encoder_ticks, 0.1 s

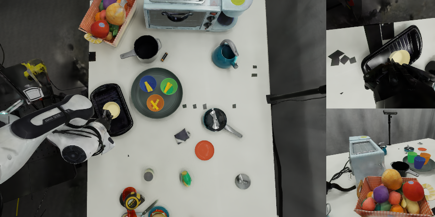R joints -52 29 35 -146 39 173 -32, 429 -84 37, 17 32 -93, 43 83 36, 6. Camera 657 -183 938, 3 7 -100, 95 -32 0
1457,2383,2442,390,2489,4013,1687,6

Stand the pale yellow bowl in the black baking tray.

1467,2393,2435,393,2485,4023,1690,21
